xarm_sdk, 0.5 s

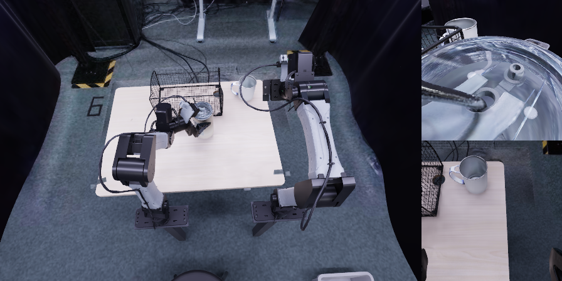R 347 -227 327, 70 0 -72, 1 -100 0, 97. L 378 52 142, 48 -83 -28, -87 -50 -2, 87. Camera -196 25 949, 49 0 -87, -5 -100 -2
right.set_servo_cartesian([347.5, -226.7, 326.9, 179.8, -44.2, 0.6])
right.set_gripper_position(842)
left.set_servo_cartesian([377.5, 52.1, 142.4, -175.3, -73.7, -64.8])
left.set_gripper_position(753)

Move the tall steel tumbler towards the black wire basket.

right.set_servo_cartesian([347.6, -226.7, 327.1, 179.8, -44.2, 0.6])
right.set_gripper_position(849)
left.set_servo_cartesian([367.5, 52.8, 122.0, -185.3, -72.2, -56.7])
left.set_gripper_position(698)
